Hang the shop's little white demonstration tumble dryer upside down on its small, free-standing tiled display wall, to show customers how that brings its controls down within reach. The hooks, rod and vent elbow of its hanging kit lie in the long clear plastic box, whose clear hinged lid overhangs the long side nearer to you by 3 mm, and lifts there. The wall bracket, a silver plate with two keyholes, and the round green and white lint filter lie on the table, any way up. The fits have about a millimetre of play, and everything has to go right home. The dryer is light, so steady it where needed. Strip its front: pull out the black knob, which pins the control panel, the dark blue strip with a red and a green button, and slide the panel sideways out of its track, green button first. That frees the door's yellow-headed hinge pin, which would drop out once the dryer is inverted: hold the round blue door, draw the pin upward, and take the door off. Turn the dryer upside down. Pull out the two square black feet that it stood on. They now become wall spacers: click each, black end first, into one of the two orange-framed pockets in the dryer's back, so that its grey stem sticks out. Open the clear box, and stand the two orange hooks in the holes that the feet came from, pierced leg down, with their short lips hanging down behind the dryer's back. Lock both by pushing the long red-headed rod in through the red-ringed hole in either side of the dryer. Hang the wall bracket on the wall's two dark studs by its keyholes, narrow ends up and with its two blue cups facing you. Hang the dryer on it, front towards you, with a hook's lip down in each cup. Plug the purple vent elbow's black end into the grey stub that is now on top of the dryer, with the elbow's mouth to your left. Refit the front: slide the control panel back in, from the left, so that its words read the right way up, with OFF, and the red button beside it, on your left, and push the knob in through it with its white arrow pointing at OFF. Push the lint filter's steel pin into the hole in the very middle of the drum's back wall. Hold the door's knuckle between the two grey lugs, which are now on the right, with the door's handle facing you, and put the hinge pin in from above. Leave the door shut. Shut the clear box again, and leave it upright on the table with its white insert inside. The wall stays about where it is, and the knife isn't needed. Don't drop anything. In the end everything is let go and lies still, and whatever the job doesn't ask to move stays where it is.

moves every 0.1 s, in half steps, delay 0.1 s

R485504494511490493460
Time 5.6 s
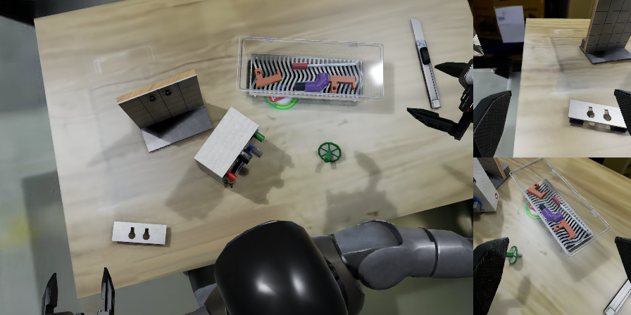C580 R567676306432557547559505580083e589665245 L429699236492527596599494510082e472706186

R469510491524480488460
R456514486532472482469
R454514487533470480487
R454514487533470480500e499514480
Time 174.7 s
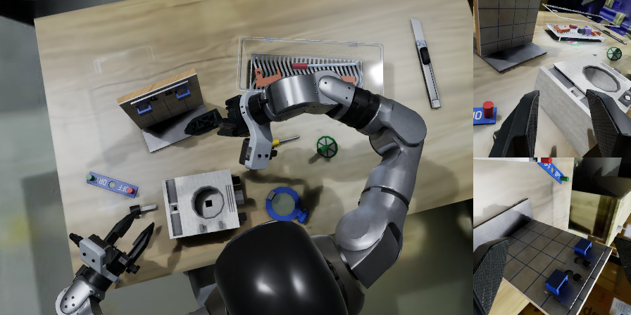C580 R480692292424563483439422485081e557676289 L454710258557518580581472449036e457699185

R499500485493494474500 L498508471509500510500
R499502485495498474500 L499508470509500510500
R498502482495498473500 L499508468509500510500
R498498489496500482500 L498508476505500508500e505484481
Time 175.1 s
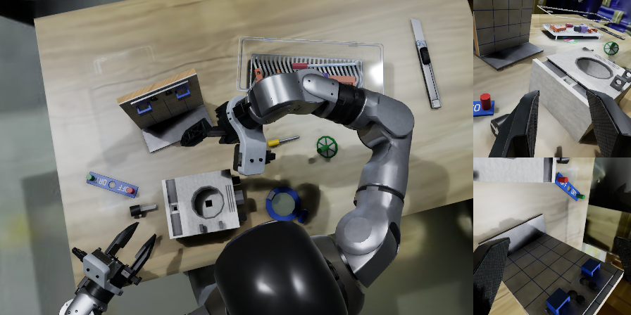C580 R480694288437574477428433483081e551673291 L454711253557515581582479447036e460699183

R495500485498500482500 L500506477506498507500e503482480
R494504483500502478500 L503504474507498505500
R492504476499502474500 L504502472509496504500
R495502485499502480500 L502502477507498503500
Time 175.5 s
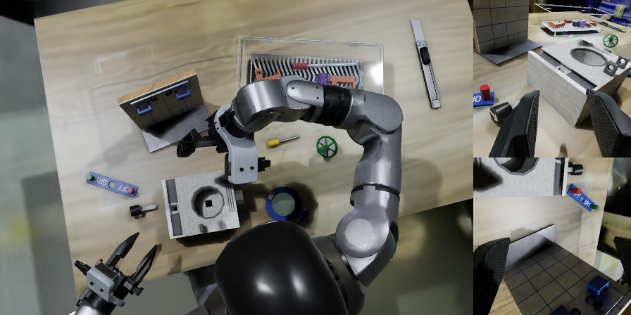C580 R479695284448582476419444482081e546671293 L455713248555515582583485446036e462697180

R495504485500504483500 L500502478505496504500
R491506484500506483500e477470504 L498502478504494506500e507480481
R488508481503506480500e471464504 L499502474504492506500e509474476
R491512479502506477500 L501498475505492504500
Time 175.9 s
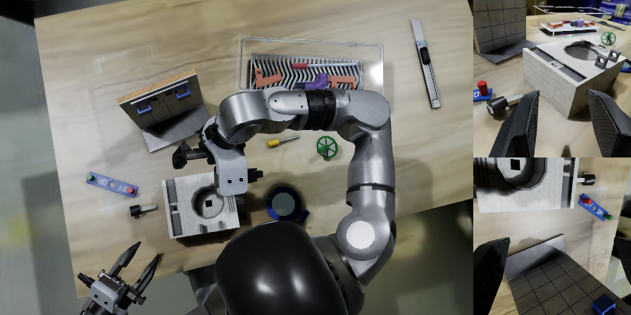C580 R478697280459588477413455481081e541669294 L455713244554515583584489447036e465696177

R492510486499506485500 L501498485504494501500
R493506491500506487500 L500498487504494501500
R489506489503508486500e475474499 L499498485504492501500
R485508484506506485500e465468497 L500498478503492503500e510480485
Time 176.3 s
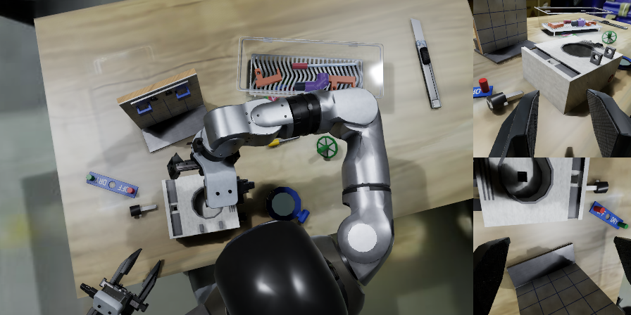C580 R477700276469593479408465482081e536666294 L456713241551513585586492450036e466693175

R487512482506508483500 L500498478503492503500e506476483
R487512482503508486500 L500498483503494503500
R486510486505508487500 L499498487504492501500
R485510490507508488500 L499498487502490501500
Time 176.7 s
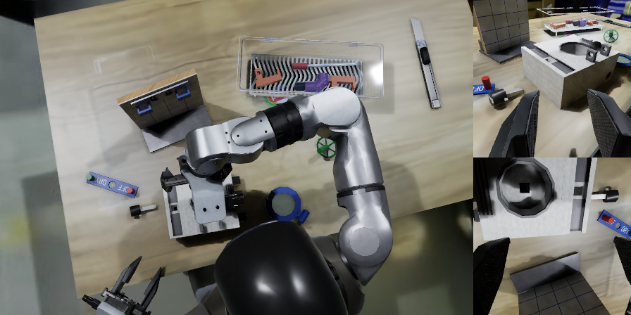C580 R475703272478596483405475482081e529662293 L456712238548513587588496452036e468691173

R485508490509508488500e463472486 L499500487500490500500
R484506496508510490500e467468486 L498498489500490500500e502480488
R487508495506508489500 L498496493501492503500e498478489
R488510493504508491500 L501496492500494500500
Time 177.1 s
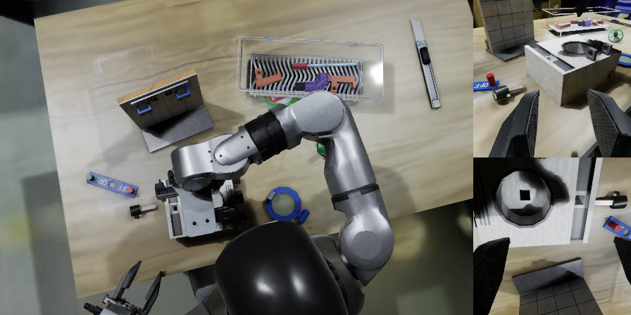C580 R473706269486598488403484481081e522658291 L456712236544513589590497456036e470689171

R486502497504508495500 L500498494501494498500
R487500500505506498500 L500498494500496500500
R485498499505506498500 L500498494500494500500
R485498499505506498500e480478486 L500500494500494500500
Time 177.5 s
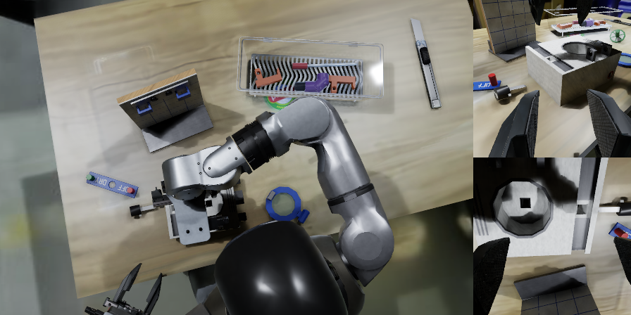C580 R472709266491599491402490482081e518658289 L456712236542513590591498458036e470687170

R485498501505506498500e481476487 L498500493
R489500500503506497500 L498500493
R488500498503506497500 L498500493498494499500
R487496500503506499500 L498500493498494499500e498484493
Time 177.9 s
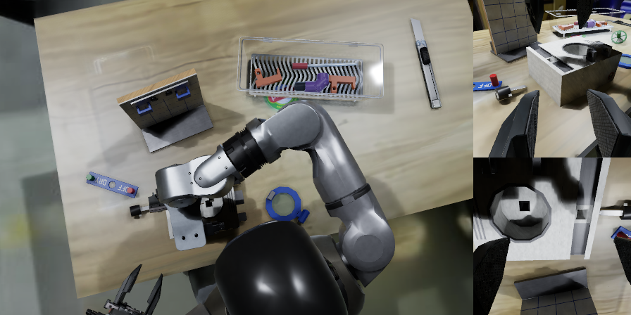C580 R472710265495600495402494482081e515656287 L457712235541512591591499459036e471687170

R485496499504506500500 L498500493e498484493
R487496500503506499500 L500500494498496499500
R485496499504504500500 L498500493499494497500
R487496501504506500500e486484486 L498502493498494499500
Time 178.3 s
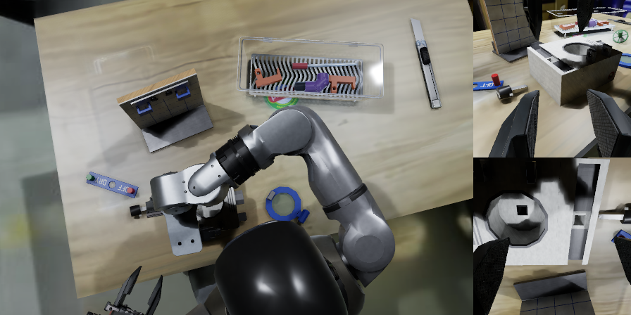C580 R471711264497600497402497482081e512655285 L457711234539513591592499461036e471685169

R485498499504504500500e487482484 L500500494
R487498500503506499500 L500500494
R488500498501506498500 L501500492498494499500
R487496501502506501500 L498500493
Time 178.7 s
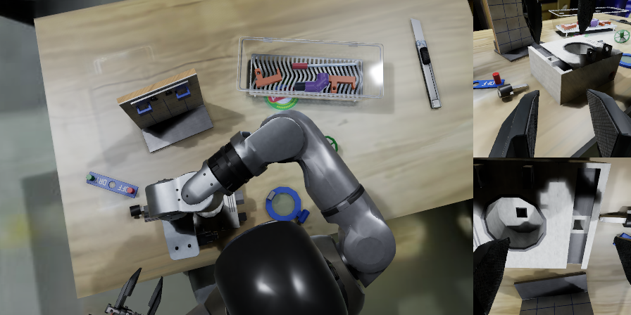C580 R470712263500600500402500482081e509654282 L457711234538513592592500462036e472685169

R488492504 L498502495
R489490507500506504500 L497502497
R489490507499504504500 L497502497
R490490505 L497502497
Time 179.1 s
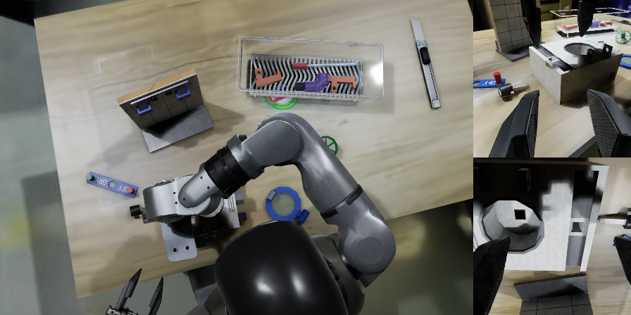C580 R470713262501600501402501483081e508654282 L457711234537513592593499463036e472685169

R490490505 L497502497
R490490505499504504500 L499502497
R490490505499504504500
R490490505
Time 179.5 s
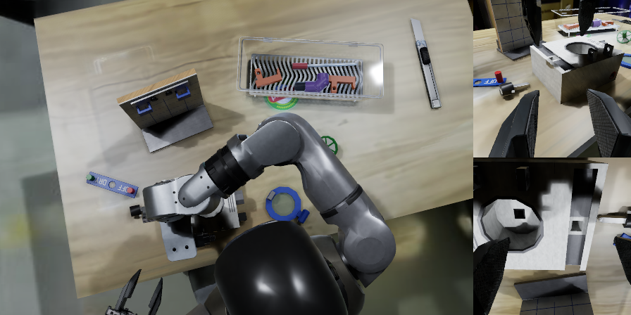C580 R470713263501600501401501483081e508654282 L457711233536513592593499464036e472684169

R492490505500504504500
R492490505500504504500
R492490504
R493492502
R493492502
R493492502
R493492502
R493492502
R495492502
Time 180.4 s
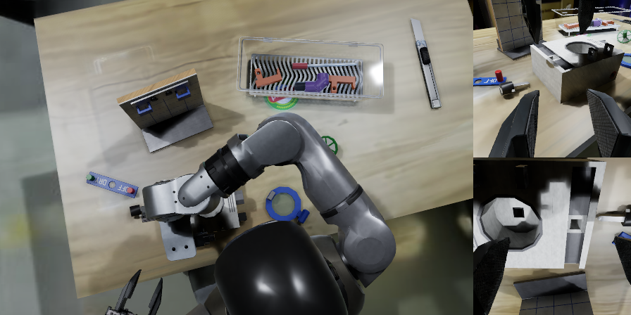C580 R469712263500600501401501483081e509654282 L457711233536513592593499464037e472684169

R495494502
R495494502
R495494502
R495494502
R495494502
R495494502
R495494502
R495494502
R495494502
R495496502
R497498501
hold
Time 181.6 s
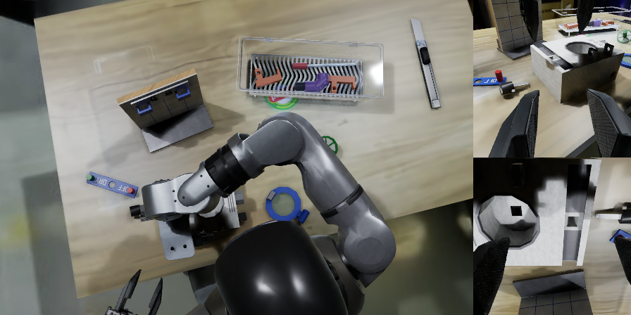C580 R469712263499600501401500484081e509654282 L457711233536513592593499464037e473684169

hold
hold
R497520501
R497536503498500499500
R498540506
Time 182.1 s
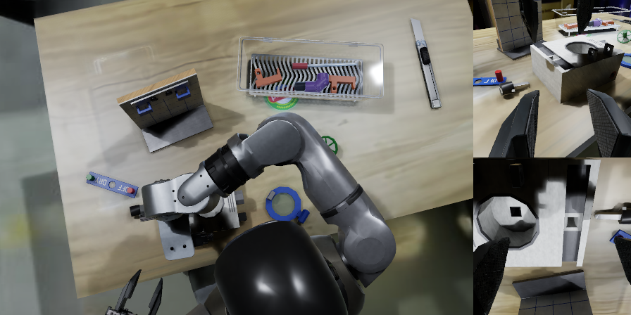C580 R469713263500600500401500485081e508654282 L457711233536513592593499464037e473684169

R497536507
R498532506
R499530502
R499520502
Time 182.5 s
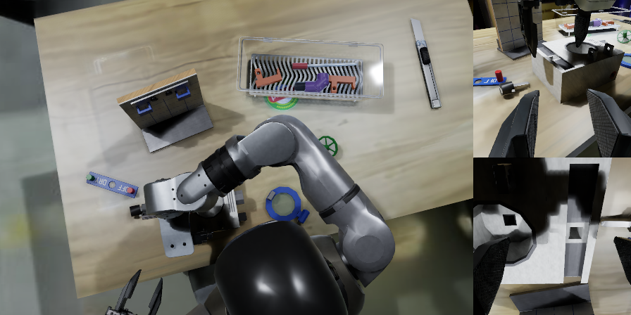C580 R468719264500600499401500486081e508658282 L457711233536513592593499464037e473684169

R499516502
R499516502
R500518500
R500518500
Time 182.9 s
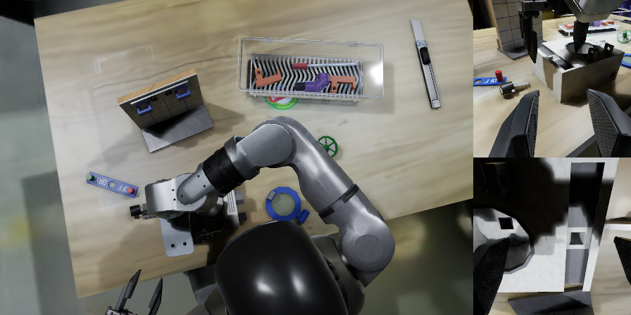C580 R468721264500600499401500486081e507659282 L457711233536513592593499464037e473684169

R501518503
R501516503
R500512500
R500508500
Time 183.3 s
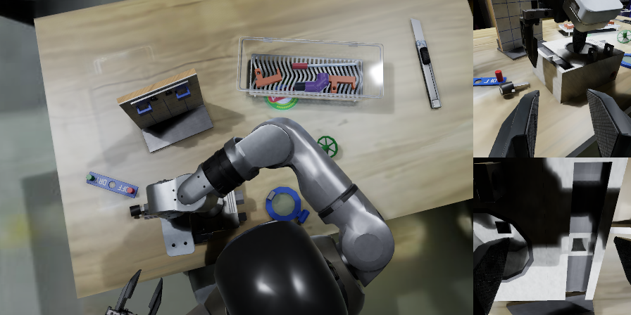C580 R468723264500600499401500486081e507661281 L457711233536513592593499464037e473684169

R500506500
R502506501
R502506501
R502506501
R500504500
R500504500
R500504500
R503504499
R503504499
R503504499
R502504501
R502504501500500500460
R502504501500500500460
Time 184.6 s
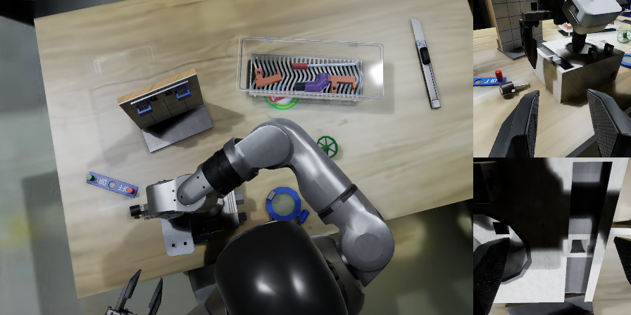C580 R468724264500600500401500486075e507661281 L457711233536513592593499464037e473684169

R502504501500500500460
R502502501501500498460
R502502501501500498460
R503502499501500498460
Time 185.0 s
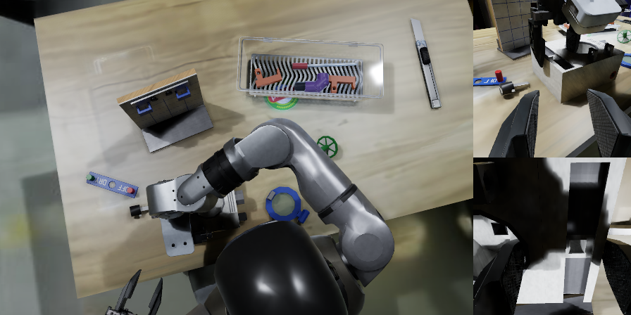C580 R468724264499600500401499486055e507661281 L457711233536513592593499464037e473684169

R503502499
R502502501
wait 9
R502490501
R502478501497500501490
R503468499
R497458497
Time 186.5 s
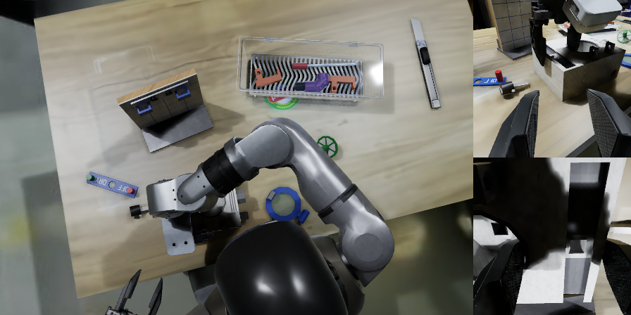C580 R469723264501600500401501486055e507661282 L457711233536513592593499464037e473684169

R493456495
R495456496497502503490
R495462496496502505490
R498464499483510511490
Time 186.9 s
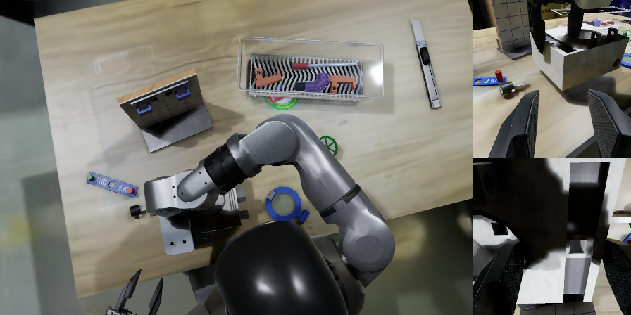C580 R469717265500600499401500486055e509658283 L457711233536513592593499464037e473684169

R500464504471516515490
R500462506463520520490
R498464499462518522490
R497464497461518524490
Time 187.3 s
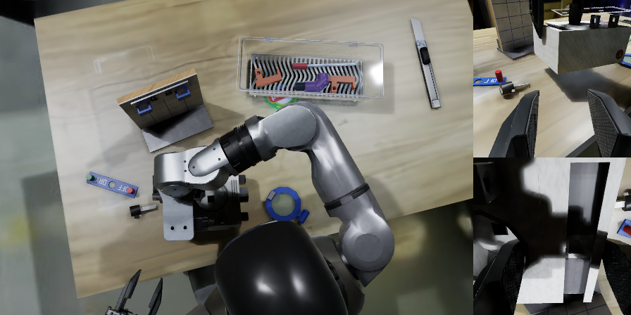C580 R470713267492599485400492499055e516658287 L457711233536513592593499464037e473684169

R496462500461520524490
R494460498461518524490
R494458498461518524490
R494456500462520526490
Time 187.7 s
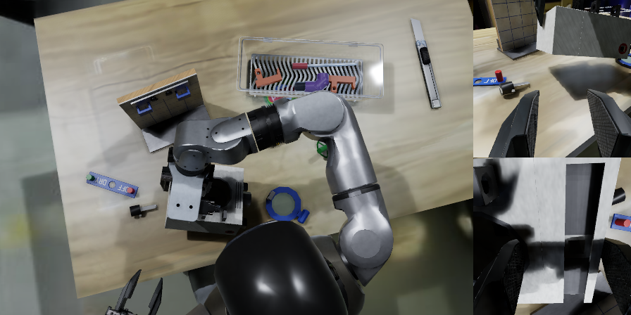C580 R471710269479592466403483516054e526661292 L457711233536513592593499464037e472684169

R493456502462520526490
R493454502462518528490 Le492494499
R493452502462518528490 Le492494499
R492450504462520528490
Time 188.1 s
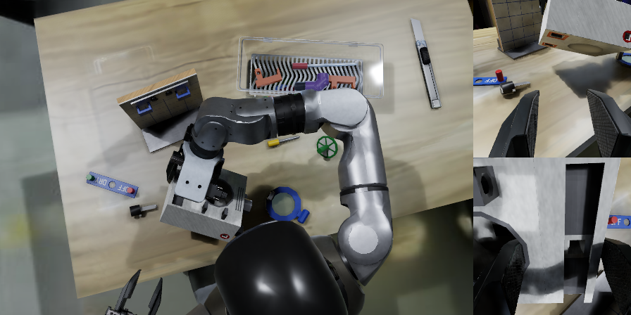C580 R472706271464580452408479534054e534666294 L457711233536514592593499464037e472684168

R492448505464520529490e541530498
R492446505464520529490e538532495
R490444509464522529490
R492442510464522529490
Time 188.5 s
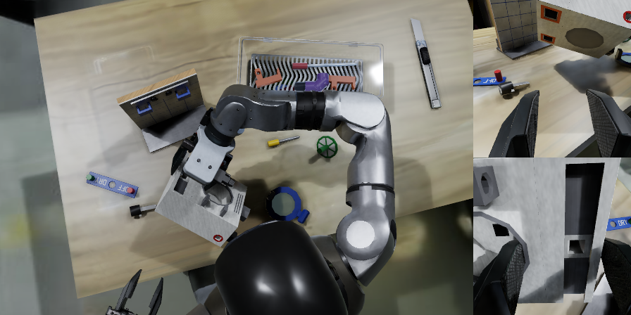C580 R473703273448563442417479552054e542672293 L457711233536514592593499464037e472684168

R492442510463522531490
R494442511463522531490
R494440511465522532490
R496440511465522532490
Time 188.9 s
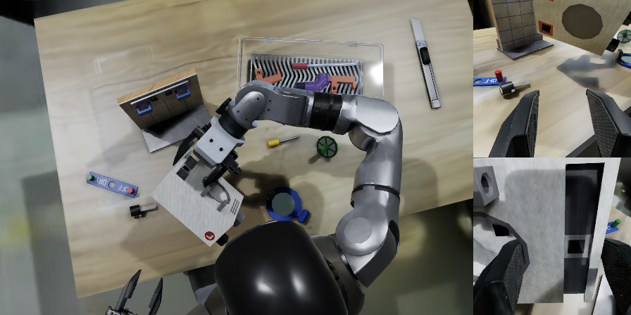C580 R473699275433544440428483568054e548676291 L457711233536513592593499464037e472683168

R496440511465520532490
R496438509465520532490
R498438512465522532490
R499438515465524532490
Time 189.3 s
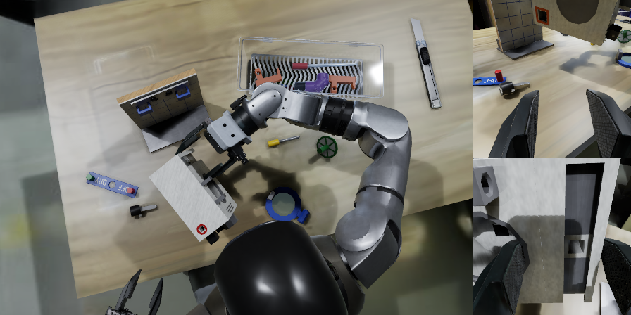C580 R473695278420523444441491580054e553680289 L457711233536513592593499464037e472683168

R500436513465522532490
R498440510472518528490 L502492507506502502540
R499446508478512524490 L504482517511502504540
R498454506484508520490 L508476524516502504532
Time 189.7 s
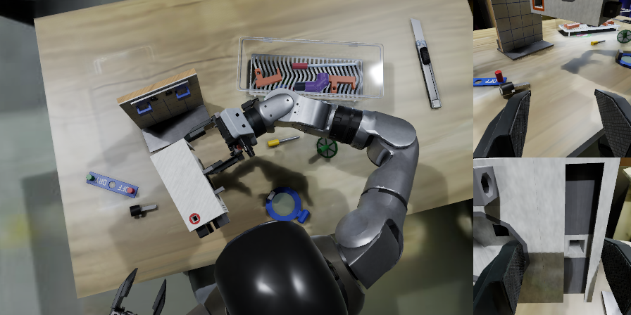C580 R474690280412505453453502588054e557684286 L457711234536513593593500464060e472684168

R500456506485508518490 L509470527518502504513
R500458504486510520490e506516489 L510472525518502504500
R500460500489506517490e504514491 L508480518513502505500
R499458502491506518490 L508482518513502505500
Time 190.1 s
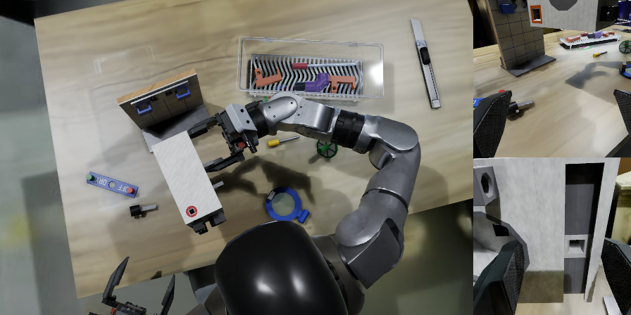C580 R474688282409496458458508591054e558685284 L457707237536505593593505464082e471685169

R499460502492506516490 L511478521515502506500
R501460503487508517490 L512474526517504506500
R501458503485508518490 L514474526517504506500
R502454505486508520490 L514474526516504508500
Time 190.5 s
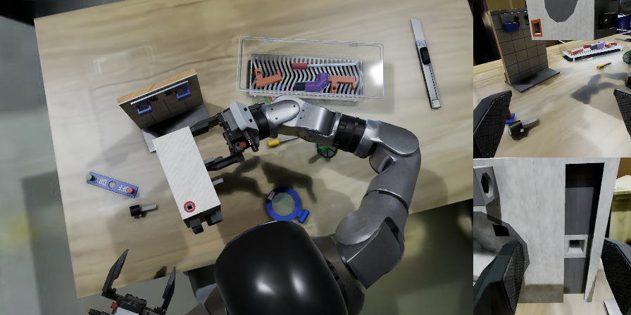C580 R474687283407491463462512592054e559687283 L458703241536498593593510465082e472687170

R501460503489506517490 L511484517511502506500
R501460503491506518490 L511482517511504506500
R504460501489506517490 L511480521513504505500
R503458503487508519490 L514474526517504506500
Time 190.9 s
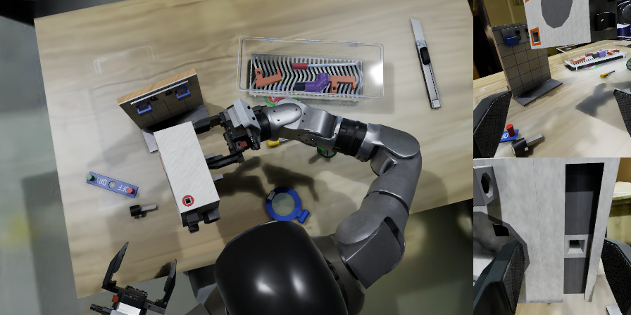C580 R474686284406486468466517593054e560689282 L459700244536492593593515465082e471689171

R503456503486510520490 L514474526517502506500
R503456503486510520490 L514474525516504508500
R504460501489506517490 L513482518511504506500
R505460504490506515490 L513482518511504506500
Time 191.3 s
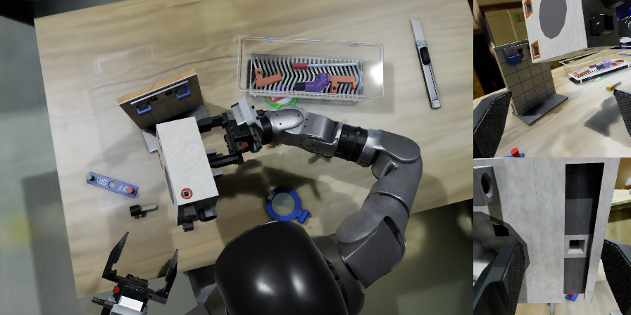C580 R474684285405479475471523593054e561690280 L460696248537485592592520466082e470692173

R505460504489506517490 L513480522513502505500
R505458504487508519490 L514474526517504506500
R505458504486508520490 L514474526517504506500
R505458504486510520490 L516474525516504508500
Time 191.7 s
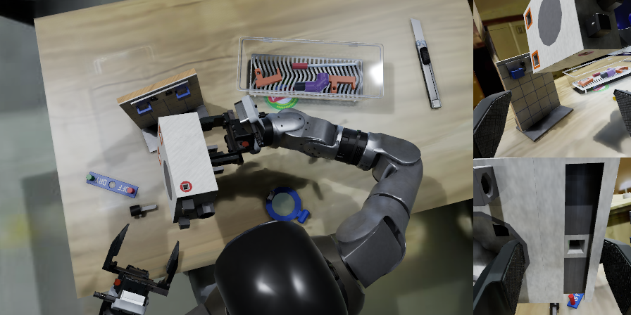C580 R474682286405474481474528592054e561692279 L461692251538479590591525467082e470695175

R506462502489506517490 L513482518511502506500
R506462502490506515490 L513484518511502506500
R507462503490506515490 L514480520513504505500
R507460505487508519490 L516474525517504506500
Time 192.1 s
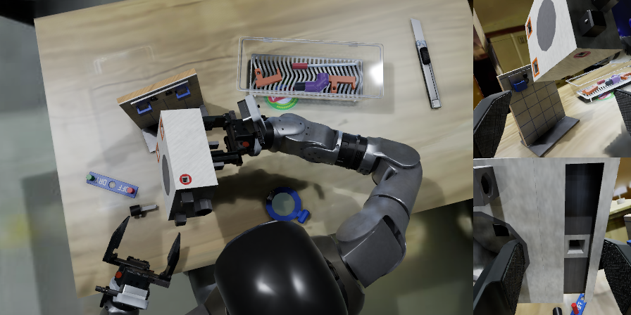C580 R474681287406470488477533591054e562693277 L462689254539474588590530469082e469698178

R507460505487510519490 L516474525517504506500
R507460505487510519490 L516474525517504506500
R508464501492506516490 L513482518511504506500
R508462501489506517490 L513482518511502506500
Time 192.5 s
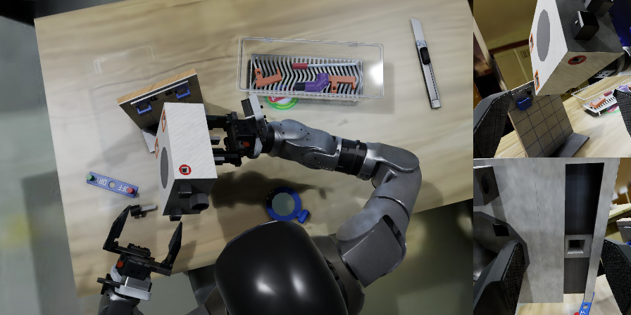C580 R475679288406465496481540590054e562695276 L463685258541466585589535471082e467701182

R507462503489506517490 L514480520512502507500
R507462503487508517490 L515476523515504506500
R507462503489508517490 L516478521512504507500
R508464501490506515490 L515480518512504507500
